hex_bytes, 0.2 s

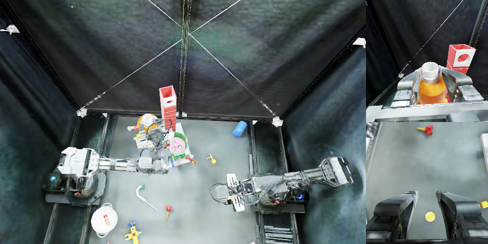R 210 1042 145, -47 88 -8, -16 1 99, 28. L -114 845 426, -35 0 94, 94 2 35, 42. Camera 1226, 4 90 44, 100 -4 0

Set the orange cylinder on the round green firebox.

7EF7FC7EE8088057FF8747FB9027857DD81580AFFF
